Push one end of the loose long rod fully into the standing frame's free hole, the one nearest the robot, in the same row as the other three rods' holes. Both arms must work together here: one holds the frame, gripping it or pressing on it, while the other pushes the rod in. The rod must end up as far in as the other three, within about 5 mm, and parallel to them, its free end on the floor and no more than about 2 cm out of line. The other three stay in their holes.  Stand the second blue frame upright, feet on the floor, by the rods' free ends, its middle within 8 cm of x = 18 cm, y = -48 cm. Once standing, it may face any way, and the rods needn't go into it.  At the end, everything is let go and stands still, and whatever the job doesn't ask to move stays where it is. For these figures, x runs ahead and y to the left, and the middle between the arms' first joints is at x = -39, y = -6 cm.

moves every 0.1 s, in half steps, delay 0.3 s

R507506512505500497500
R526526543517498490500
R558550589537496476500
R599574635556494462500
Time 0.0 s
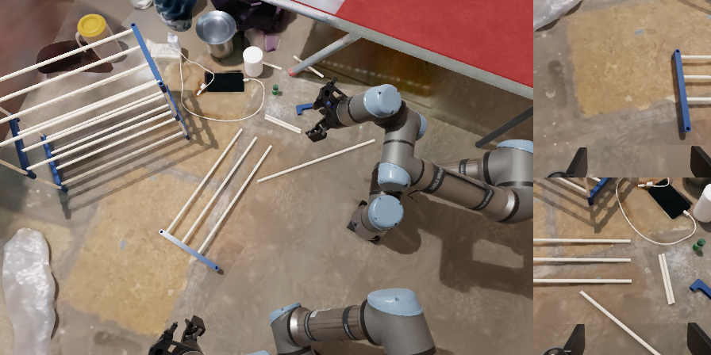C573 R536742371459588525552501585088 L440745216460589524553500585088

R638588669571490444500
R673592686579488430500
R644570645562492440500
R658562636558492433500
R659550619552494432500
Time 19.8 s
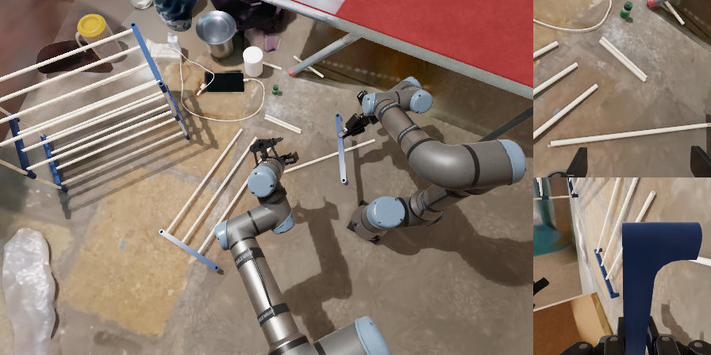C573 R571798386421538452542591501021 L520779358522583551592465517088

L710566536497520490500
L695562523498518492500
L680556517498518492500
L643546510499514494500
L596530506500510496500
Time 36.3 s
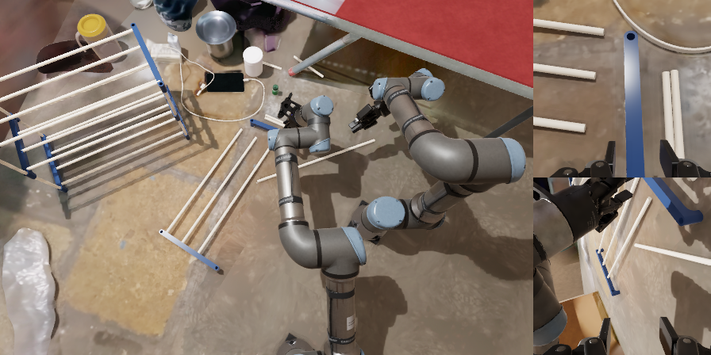C573 R581793391420538453542591501046 L517826408461590517540500592042

L483500494501492497500
L460498484504484495500
L431494474505472492500
L401490459510460489500
L376488444511446487500
L352486427514434485500
L334484408518424483500
L317484388519414482500
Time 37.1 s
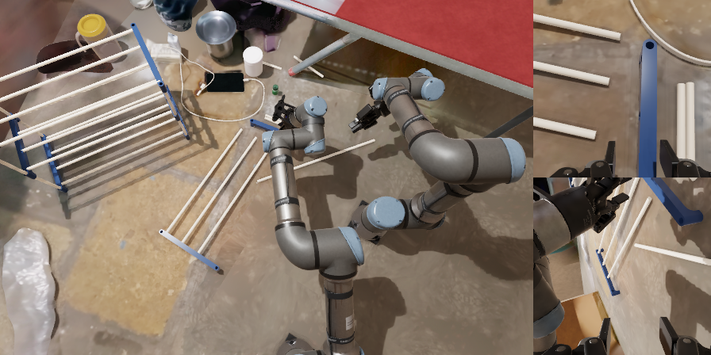C573 R581793391420538453542591501046 L509826404462591515528496596042

L307484368521404481500
L301486346522396478500
L302486327523388477500
L348490362518412483500
L353492347519408484500
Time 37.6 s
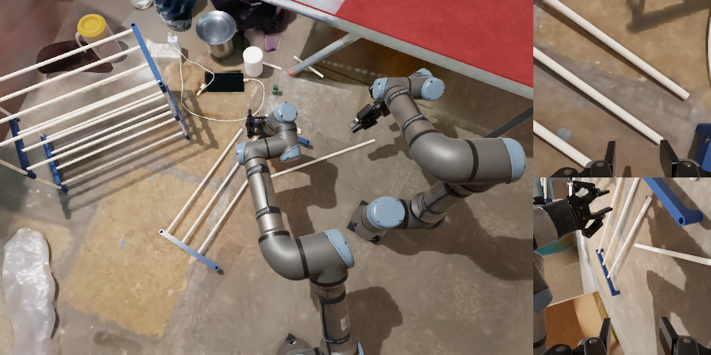C573 R581793391420538453542591501046 L482824389466594508484487598042

L358494331519402484500
L355494303520388483500
L356496276522378482500
L392498322517404485500
L403500313517400485500
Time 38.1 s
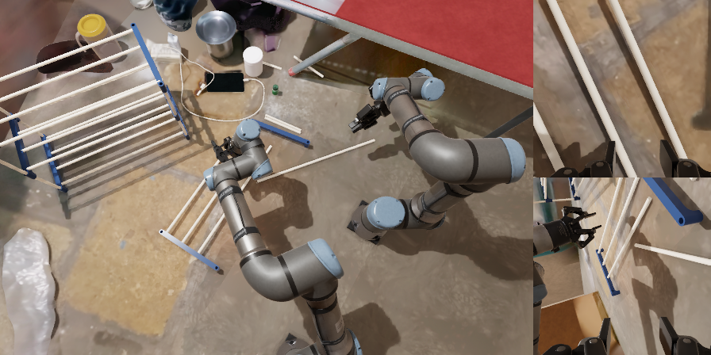C573 R581793391420538453542591501046 L458822365473596501437481575042

L416504303517396485500
L422508283517386485500
L432510268517378485500
L448514263516374484500
L464516268516376484500
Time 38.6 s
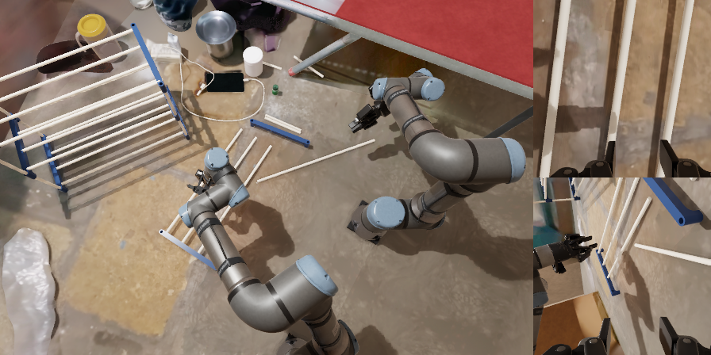C573 R581793391420538453542591501046 L442822335481598498405483528042

L482520278514378485500
L497522292512384486500
L508522309512392488500
L517522329510400489500
L522522350508410490500
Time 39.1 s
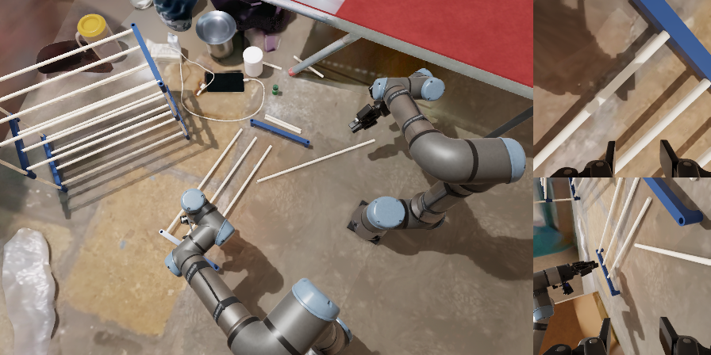C573 R581793391420538453542591501046 L435825300491600497407491464042

L526520371507422491500
L525518394507434491500
L523516417505448492500
L516512441504462495500
L511508463502476496500
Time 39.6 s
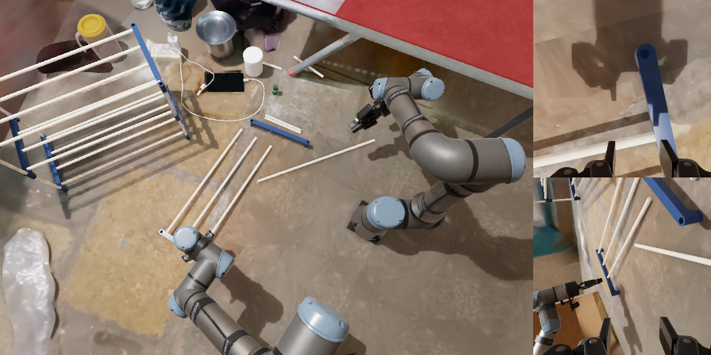C573 R581793391420538453542591501046 L438828276498600499434498424042

L506504478502486499500
L503502489500494500500
L501500495
hold
hold
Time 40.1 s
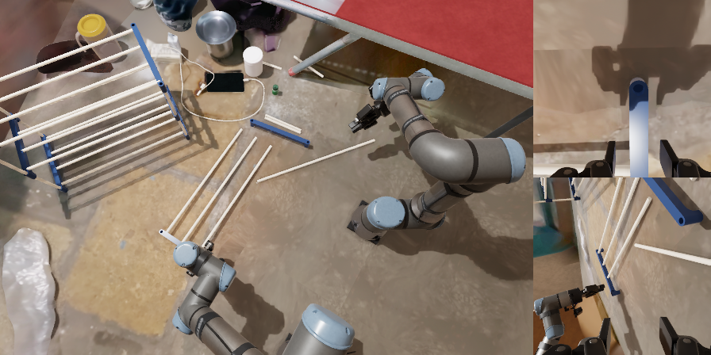C573 R581793391420538453542591501046 L440830269500600500447500415042

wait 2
R497502499502498499500
R492510498504494500500
R483522494511488498500
R472538489517480497500
R460554484525472495500
R450568479531464493500
R439582476538458494500
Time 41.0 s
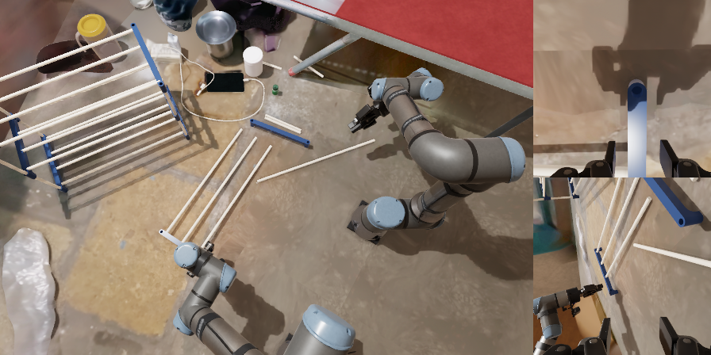C573 R580795391422539451543590505046 L440829269500600500447500415042

R430592472544452492500
R420600471550446494500
R414606469555442495500
R407608469561440496500
R402608468564438499500
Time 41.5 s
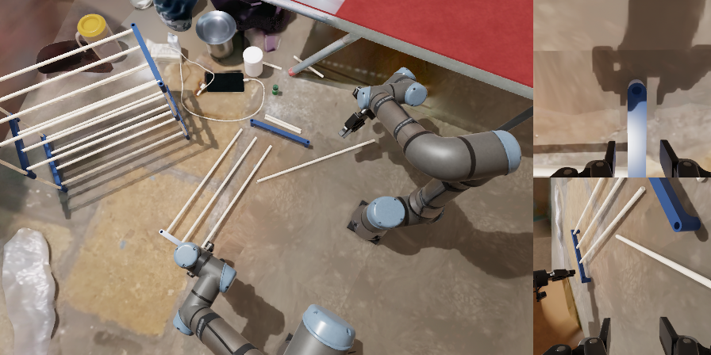C573 R571806388434552445542586530046 L440829269500600500447500415042

R397604468568436501500
R392598467569436506500
R386588465570438507500
R385578464570438512500
R383566460569442515500
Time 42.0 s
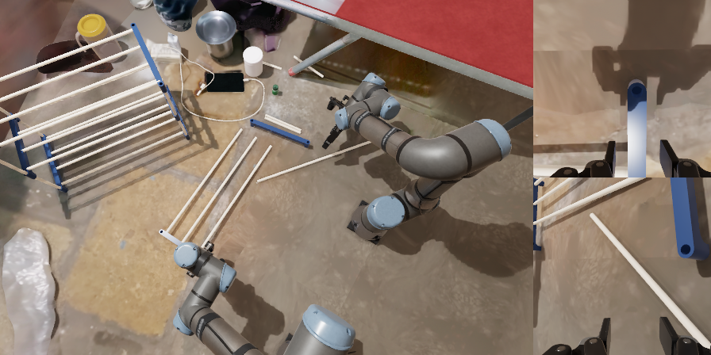C573 R556822383453570447527569567046 L440829269500600500447500415042

R384554457567444518500
R386542454563448521500
R391530450560452523500
R398518449556456525500
R407508449550460526500
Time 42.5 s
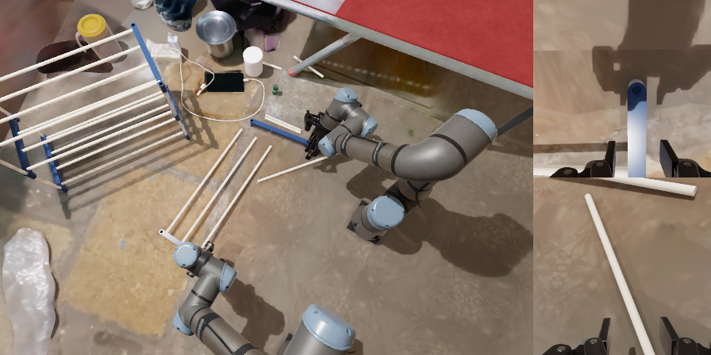C573 R539833378462584462498541591046 L440829269500600500447500415042

R417500450545464525500
R427496452538470524500
R439492457531474521500
R453492465524480516500
R468492473519486512500
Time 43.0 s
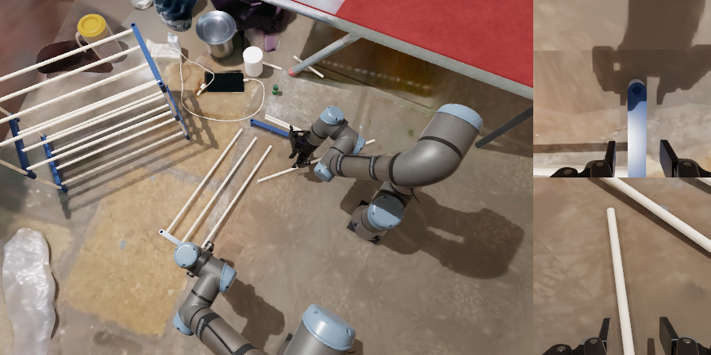C573 R524835370458588477474513596046 L440829269500600500447500415042

R480494482511490507500
R489498490508494505500
R494498494
hold
hold
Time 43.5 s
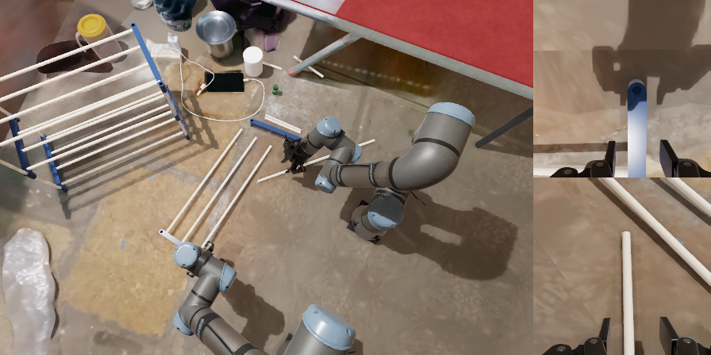C573 R518834366453587482465501594046 L440829269500600500447500415042

hold
hold
hold
hold
R501510502499502498488
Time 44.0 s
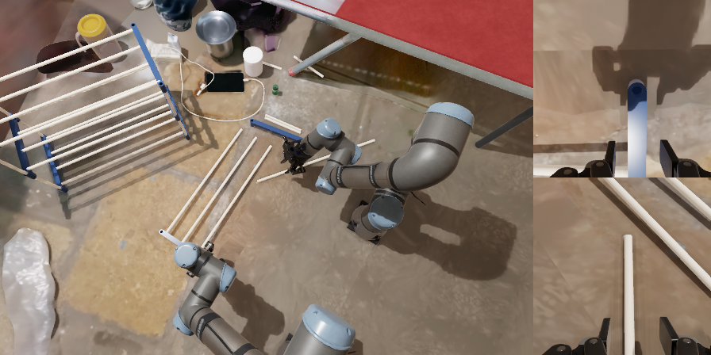C573 R518834365453586483464499593046 L440829269500600500447500415042

R503516501499502498488
R502524499499502498488
R502528499
R502528499
R502526499
R502524499
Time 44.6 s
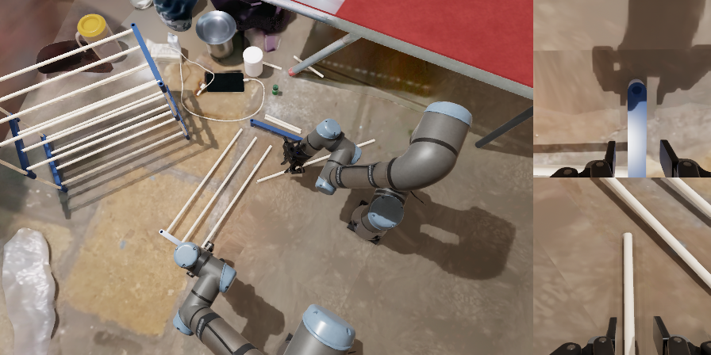C573 R518836365453587483465500594034 L440829269500600500447500415042

R501522497
R501520497
R501518497
R502518499
R502516499
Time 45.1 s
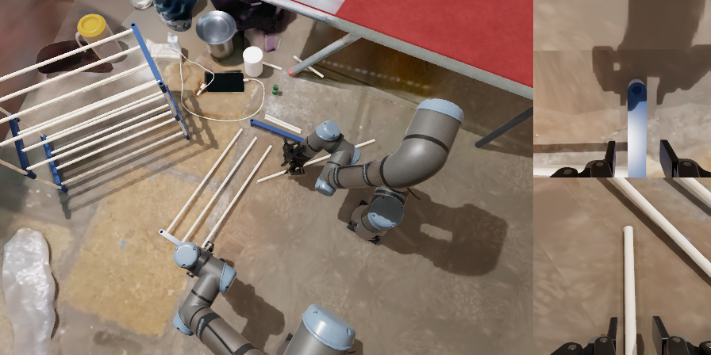C573 R518839365453587483465500594034 L440829269500600500447500415042

R502514499
R502512499
R502512499
R502512499
R502512499
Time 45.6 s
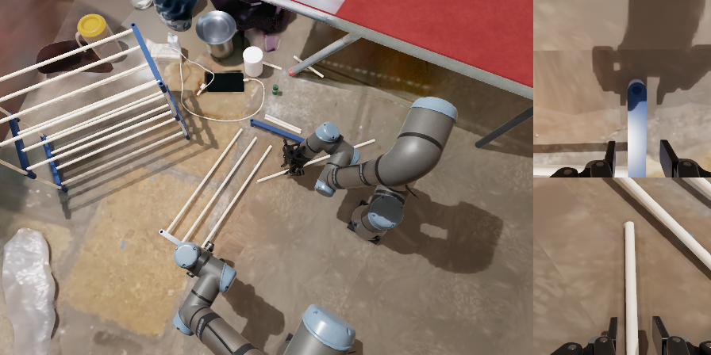C573 R518841365453587483465500594034 L440829269500600500447500415042

R502510499
R502510499
R500510500
R500510500
R500510500
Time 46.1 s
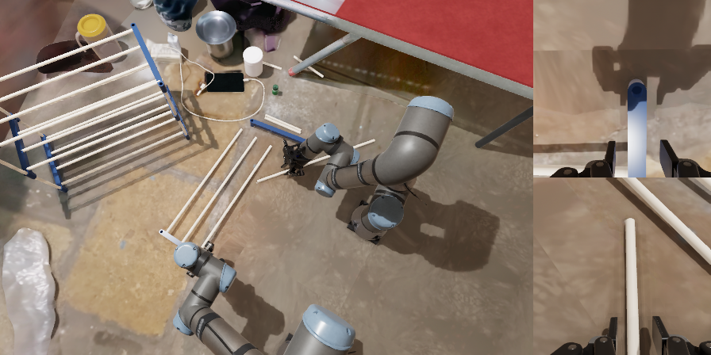C573 R519843365453587483465500594034 L440829269500600500447500415042

R501510497
R501510497
R502508499
R502506499
R500504500
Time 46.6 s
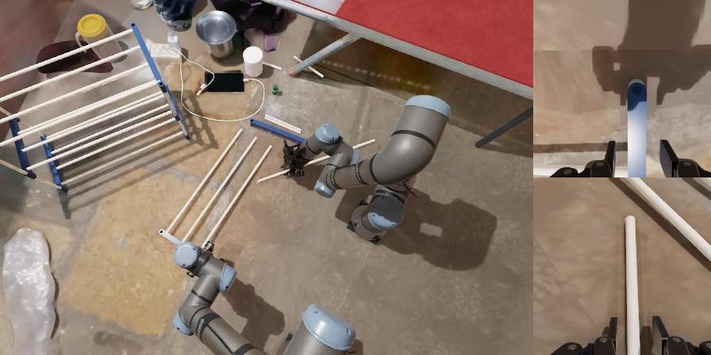C573 R519844365453587483465500594034 L440829269500600500447500415042

hold
hold
R500502500500500500466
R500502500500500500466
R500500500500500500466
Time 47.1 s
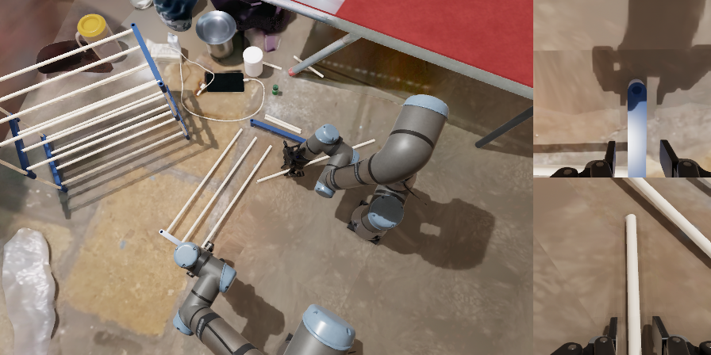C573 R519845365453587483465500594034 L440829269500600500447500415042

hold
R500500500500500500480
R500500500500500500490
R500500500500500500490
R500500500500500500490
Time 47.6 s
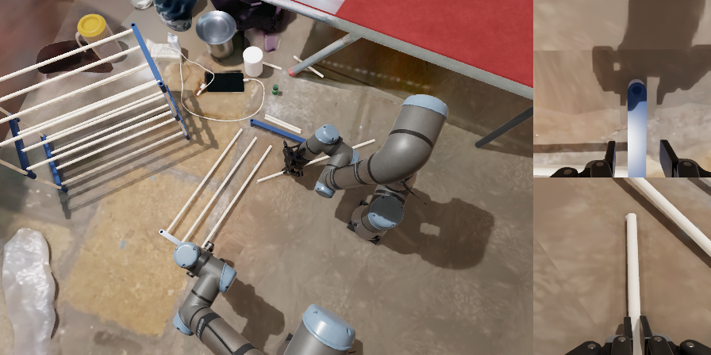C573 R519845365453587483465500594011 L440829269500600500447500415042

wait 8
R500488500
R500476500
R500464500
R498464501
R498460501
R498458501
R500454500
R500458500
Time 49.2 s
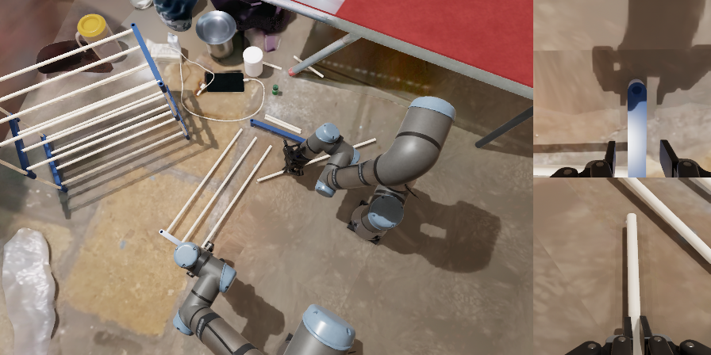C573 R519841365454587483465500594011 L440829269500600500447500415042

R500456500
R500456500
R500454500
R498458501
R498458501
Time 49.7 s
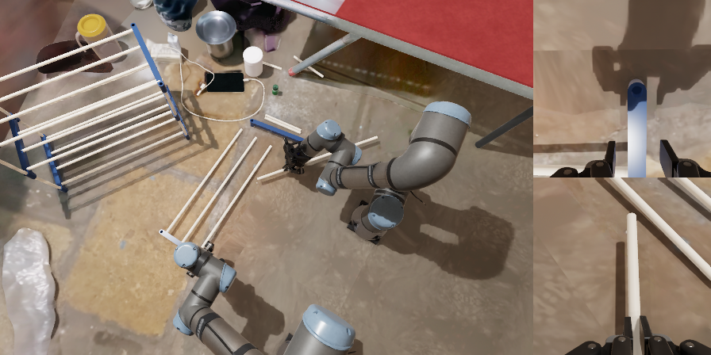C573 R519835365454587483465500594011 L440829269500600500447500415042

R498456501
R500454500
R500458500
R500458500
R500456500
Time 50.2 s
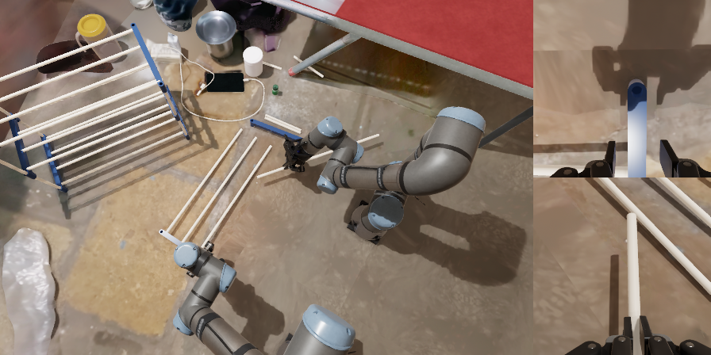C573 R519829365454587483465500594011 L440829269500600500447500415042

R498454501
R498458501
R498468501
R500480500
R500488500
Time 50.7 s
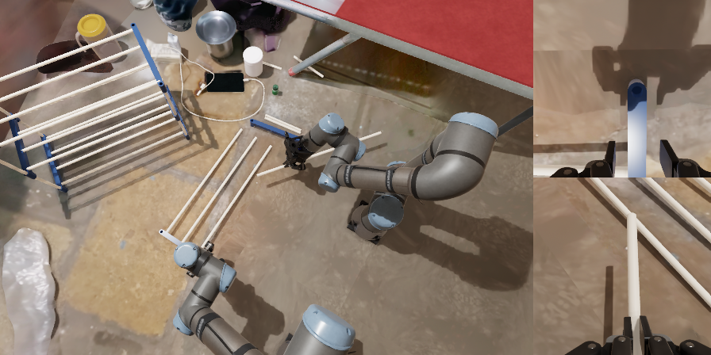C573 R519822365454587483465500594011 L440829269500600500447500415042

R500494500
R500496500
hold
hold
hold
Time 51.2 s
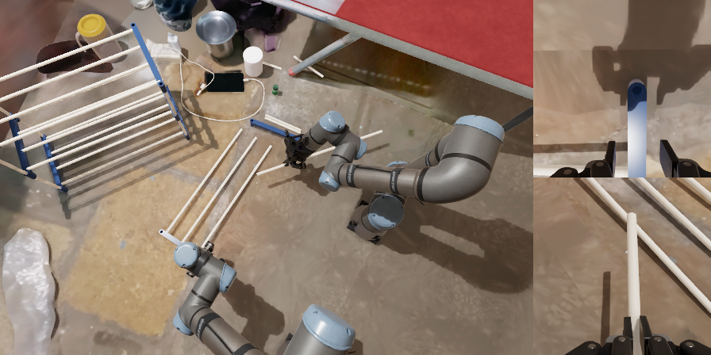C573 R519820365454587483465500594011 L440829269500600500447500415042

R486498492500496500490
R446498467500484500490
R391500425500466500490
R334504369500448500490
R288508307500432500490
R325510332500442500490
R316514288500436500490
R371514337500454500490
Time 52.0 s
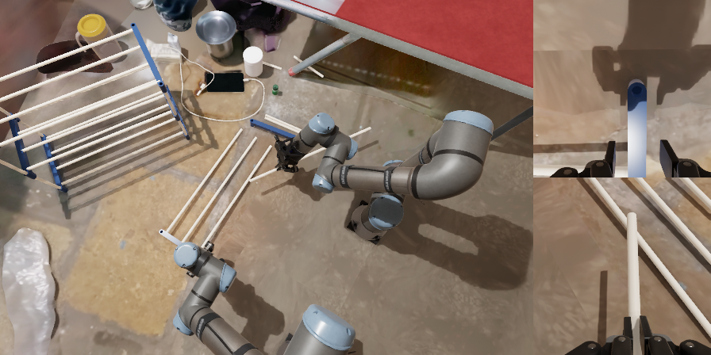C573 R504819355456587476451500587011 L440829269500600500447500415042

R363520297500446500490
R369524271500442500490
R399522311500454500490
R412524308500454500490
R438522344499464498490
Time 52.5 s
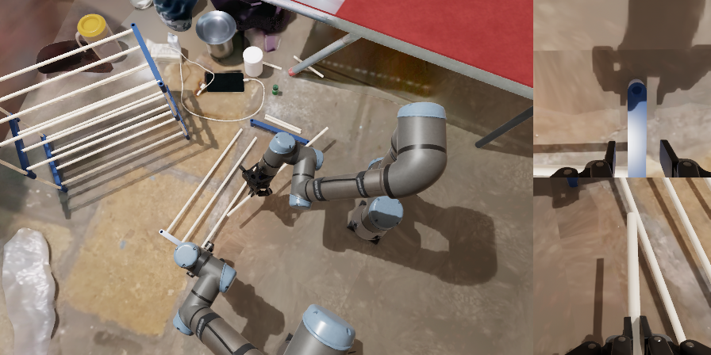C573 R480821326465587464428500569011 L440829269500600500447500415042

R459516387499474498490
R476512428499484498490
R488508461500492500490
R495506480
R497506490
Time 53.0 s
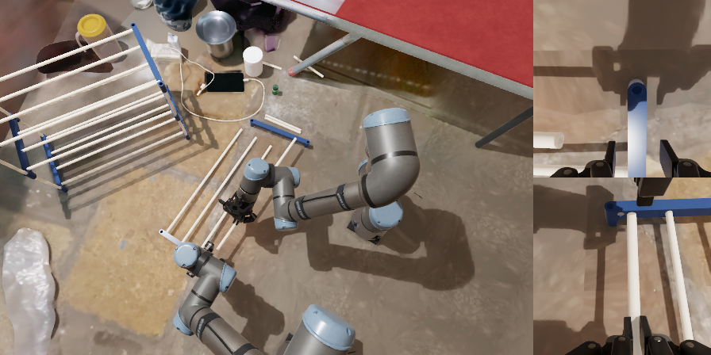C573 R469824302473587458416500554011 L440829269500600500447500415042

R498504497
R499504498
hold
hold
hold
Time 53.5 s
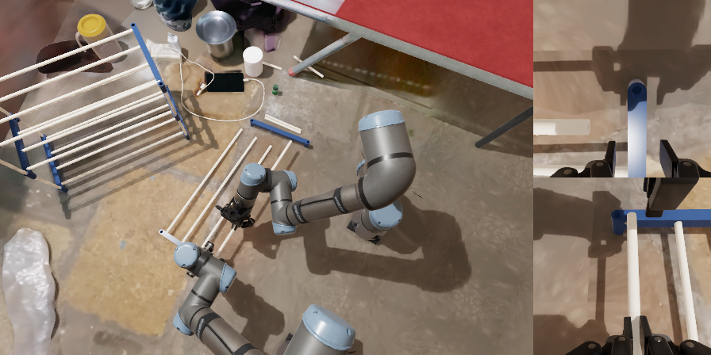C573 R468824300474587457415500552011 L440829269500600500447500415042

hold
R502512499 L499508498500500500494
R501522497498500501490 L499516498500500500494
R500532496 L501522497500500500494
R499536494496500500490 L501526497
R500536493 L501526497
R500534493496500500490 L501524497
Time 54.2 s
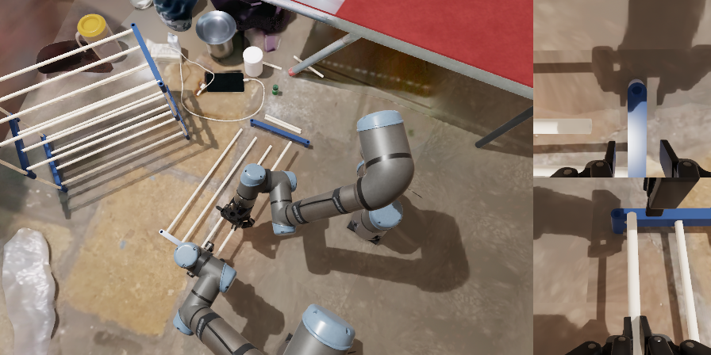C573 R468826299473586457415499552011 L440830269500600500447500415038

R501530495 L501522497
R500528496 L501520497
R500524496497500502490 L499518498
R499522494 L499518498
R499520494 L499516498
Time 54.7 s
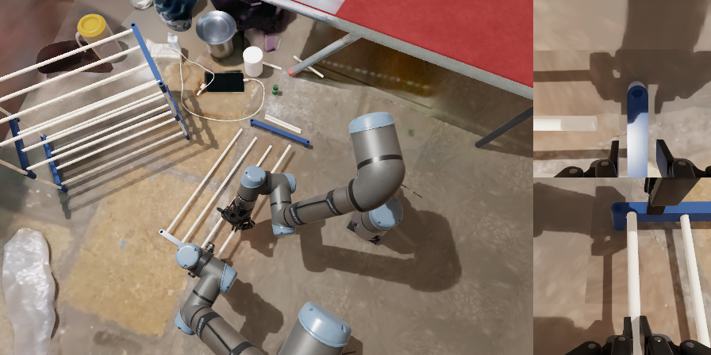C573 R468831298473586456415500552011 L441834268500600500447500415036

R498520497 L500516500
R498518497 L500514500
R500516496 L500512500
R500514496 L500512500
R500514496 L500510500
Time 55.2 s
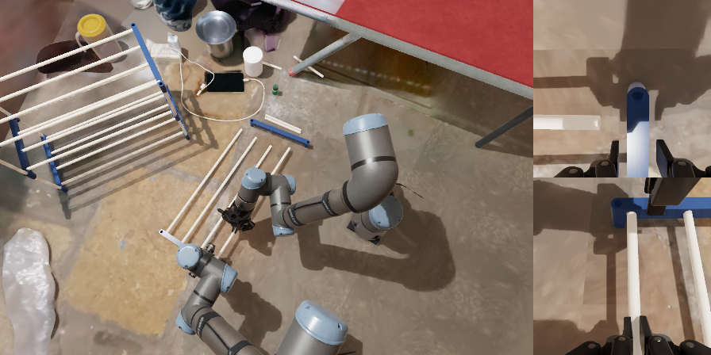C573 R467834298472585455415500552011 L440836268500600500447500415036

R500512496 L500510500
R500510496 L500508500
R501510497 L500508500
R501508497 L500508500
R499508498 L502508499
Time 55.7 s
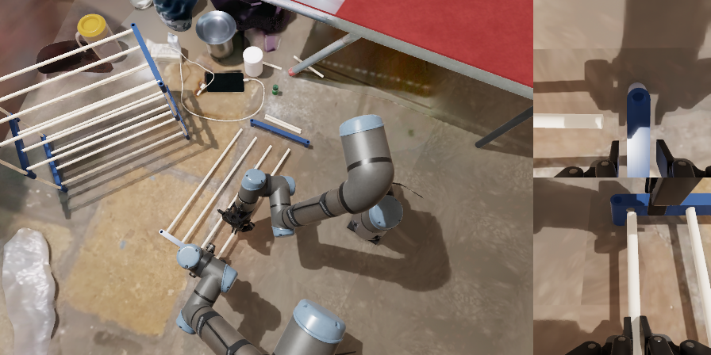C573 R467836297472585455415500552011 L440838268500600500447500415036

R499508498 L502506499
R499508498 L502506499
R499508498498500501490 L500506500
R501508497 L500506500
R501508497 L500508500
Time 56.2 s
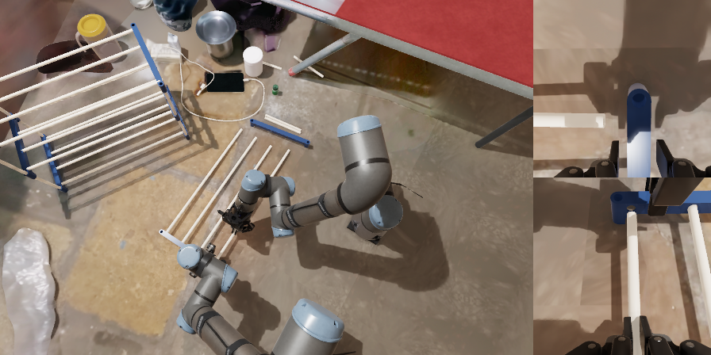C573 R467837297472585455415500552011 L441838268500600500447500415036

R501508497 L500508500
R501508497 L500506500
R499506498 L500506500
R499504498
hold
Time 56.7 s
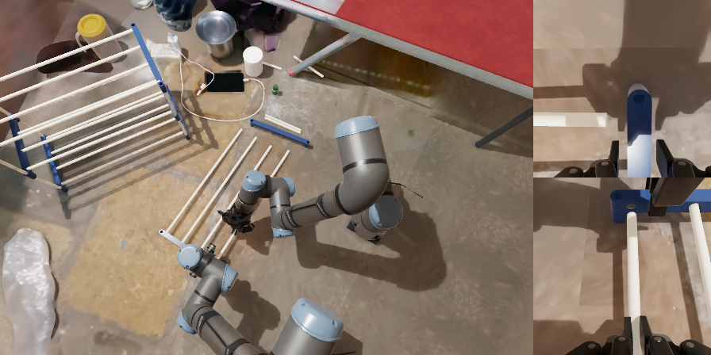C573 R467839297472584454415500552011 L440839268500600500447500415036

hold
hold
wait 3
R499500498 L500498500500500500464
R498500497 L500498500500500500464
R497500495 L500498500500500500464
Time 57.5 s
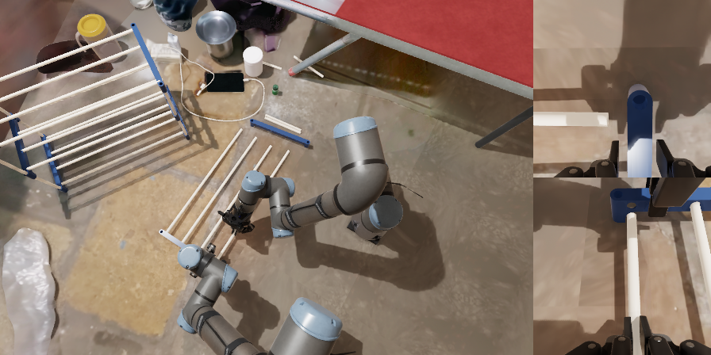C573 R467839296472584454415500552011 L440840268500600500447500415036

R497502495
R496502493 L500498500500500500477
R496502493 L500498500500500500480
R494502494 L500498500500500500480
R495502496 L498498501500500500480
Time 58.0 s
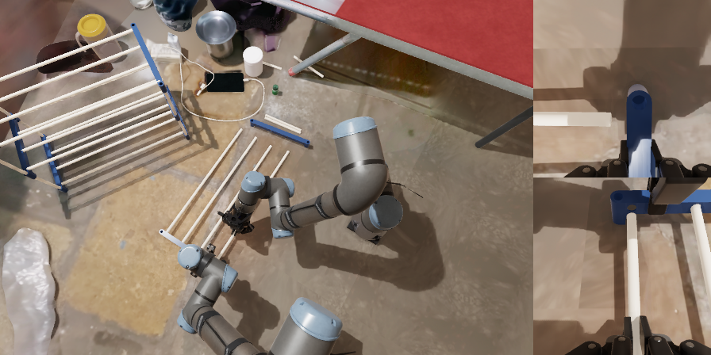C573 R466839296472584454415500552011 L441840268500600500447500415021

R495502496
R495502496
R495502496
R494502494
R497502495
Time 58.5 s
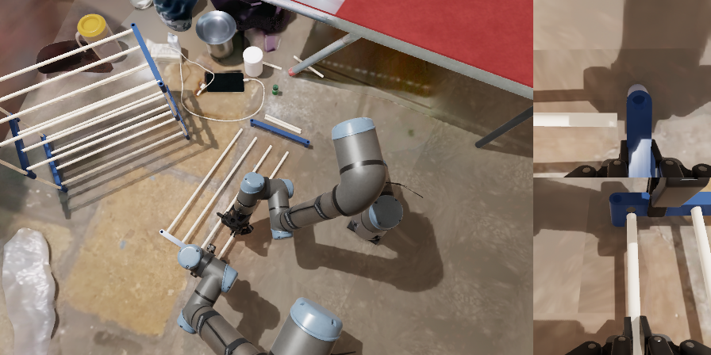C573 R466839295472584454415500552011 L441840268500600500447500415021

hold
hold
hold
hold
hold
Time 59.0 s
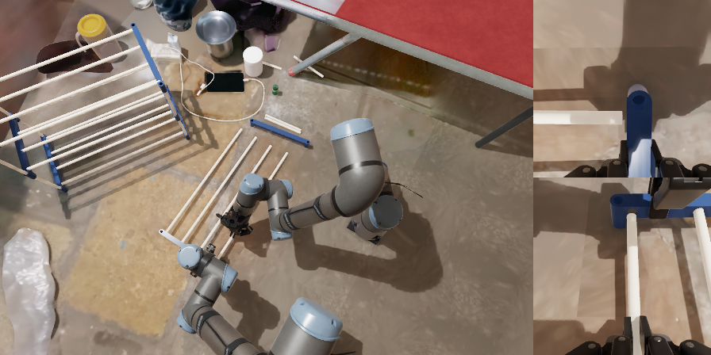C573 R465840294472584454415500552011 L440840268500600500447500415021

R498498501
R497494499
R497494499
R499496498
R499496498
R499496498
R499496498
R500496500
R500496500
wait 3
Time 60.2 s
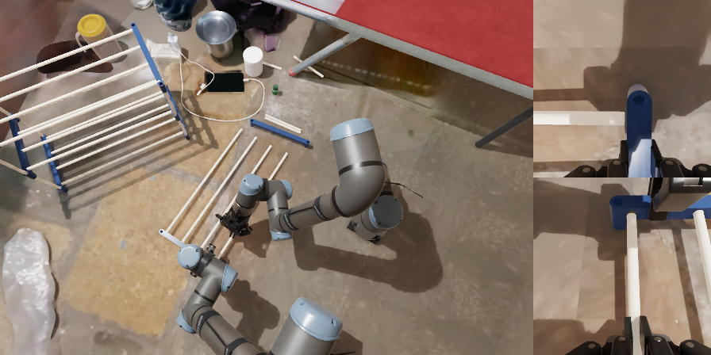C573 R465839294472584454415500552011 L440840268500600500447500415021

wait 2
R499500498
R498500497
R497500495
R497500495
R497502495
R498504497
R498504497
R495504496
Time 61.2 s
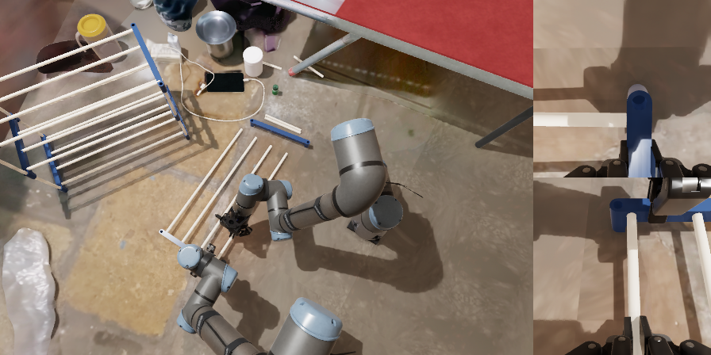C573 R465839293472584454415500552011 L440840268500600500447500415021

R498504497
R498504497
R498502497
hold
hold
R499502498
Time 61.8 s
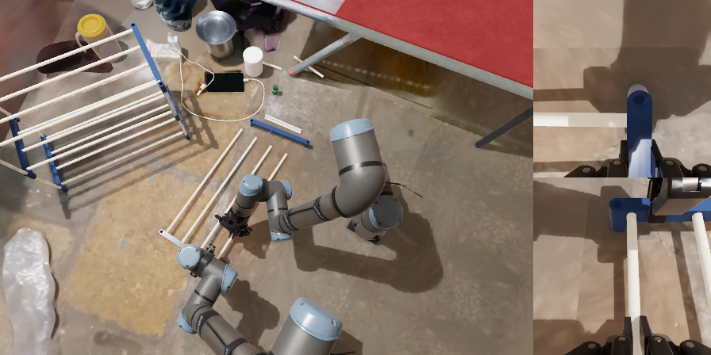C573 R464839293472584454415500552011 L440840268500600500447500415021

R498502497
R497502495
R497500495
R497500495
R497500495
R497500495
R496500498
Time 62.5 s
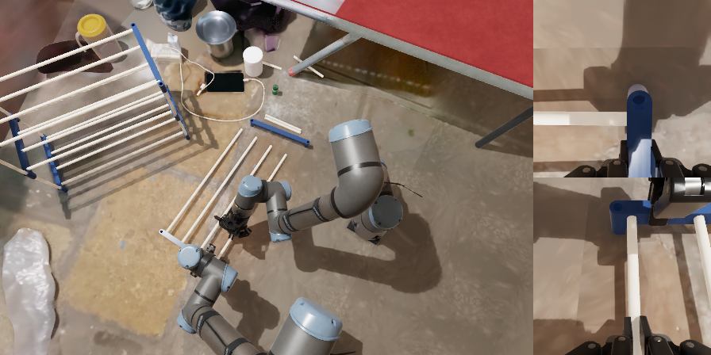C573 R464839292472584454415500552011 L440840268500600500447500415021

hold
hold
hold
hold
R500498500500500500526 L500500500500500500523
